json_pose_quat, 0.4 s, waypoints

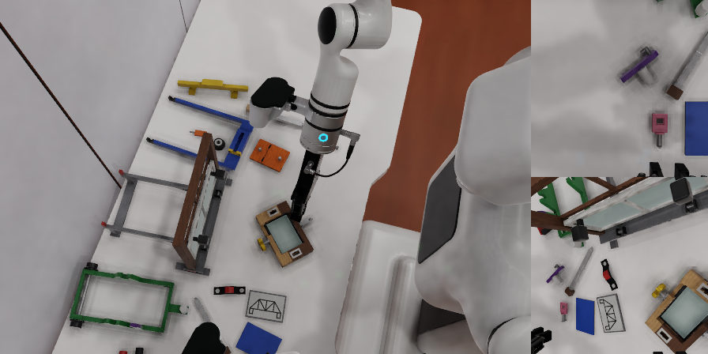R 251 -14 122, 2 53 -85, -10 -84 -53, 14. L 234 264 63, 0 0 -100, -19 -98 0, 18. Camera 227 260 949, 11 -36 -93, -96 -29 0
{"right": {"position": [0.251, -0.014, 0.122], "rotation": [0.276, -0.960, 0.051, 0.006], "gripper": 0.014}, "left": {"position": [0.234, 0.264, 0.063], "rotation": [0.002, 0.996, -0.095, 0.001], "gripper": 0.018}}

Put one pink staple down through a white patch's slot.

{"right": {"position": [0.258, -0.008, 0.140], "rotation": [0.323, -0.931, -0.160, 0.054]}, "left": {"rotation": [0.002, 0.996, -0.094, 0.001]}}
